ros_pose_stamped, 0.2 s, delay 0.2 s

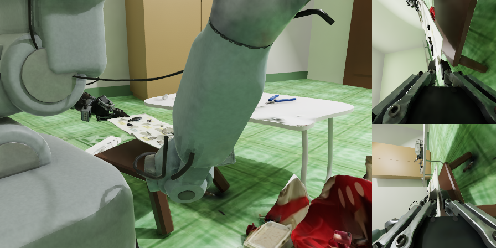R 233 -145 -31, 69 69 -22, -5 -25 -97, 10. L 290 186 -32, 39 -90 -22, 4 25 -97, 10. Camera -288 -665 232, 68 68 -28, 70 -71 -1
right_pose: {position: {x: 0.2333, y: -0.1452, z: -0.0307}, orientation: {x: -0.740, y: 0.247, z: -0.281, w: 0.560}}
right_gripper: {position: 0.0099}
left_pose: {position: {x: 0.2896, y: 0.1859, z: -0.0324}, orientation: {x: -0.105, y: 0.773, z: -0.602, w: 0.168}}
left_gripper: {position: 0.0096}

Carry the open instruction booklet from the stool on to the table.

right_pose: {position: {x: 0.2645, y: -0.1550, z: 0.0330}, orientation: {x: -0.753, y: 0.202, z: -0.251, w: 0.574}}
right_gripper: {position: 0.0002}
left_pose: {position: {x: 0.2797, y: 0.1838, z: 0.0321}, orientation: {x: -0.151, y: 0.766, z: -0.591, w: 0.203}}
left_gripper: {position: 0.0000}
